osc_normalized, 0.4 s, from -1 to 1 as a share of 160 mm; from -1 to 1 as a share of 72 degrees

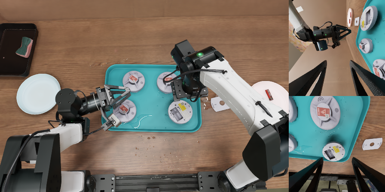R 299 -115 125, -3 -2 -100, 12 -99 2, 68. L 294 94 189, 30 -95 0, 12 4 -99, 54. Camera 63 35 809, 33 0 -94, -3 -100 -1

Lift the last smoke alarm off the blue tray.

[-0.088, -0.029, -0.182, 0.015, 0.005, 0.178, -0.49, 0.000, 0.000, 0.000, 0.000, 0.000, 0.000, -0.18]
